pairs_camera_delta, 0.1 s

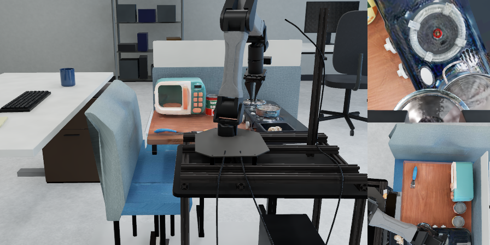R 264 -93 1447, 7 88 46, 93 10 -34, 11. Camera 446, 0 -96 -29

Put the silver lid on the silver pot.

position x=+37 y=-14 z=-3 rotation rx=+1.6 ry=-3.1 rz=-2.0 grip=-11
